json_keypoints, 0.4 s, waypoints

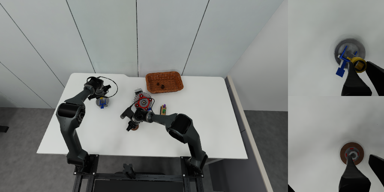R 254 46 64, 17 21 -96, 80 -60 1, 37. L 424 286 123, 19 15 -97, 64 -77 0, 28. Camera -117 -13 1014, 52 -1 -85, 2 -100 2
{"right": {"points": [234.3, 21.5, 179.6, 231.3, 63.3, 63.6, 276.9, 29.3, 64.1]}, "left": {"points": [402.0, 267.5, 239.9, 439.9, 267.3, 123.5, 409.0, 304.4, 123.4]}}

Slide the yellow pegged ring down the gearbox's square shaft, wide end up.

{"right": {"points": [232.8, 23.3, 164.7, 229.2, 64.5, 48.4, 275.2, 29.5, 48.9]}, "left": {"points": [403.8, 270.4, 239.3, 433.1, 282.4, 123.1, 420.2, 297.7, 123.2]}}
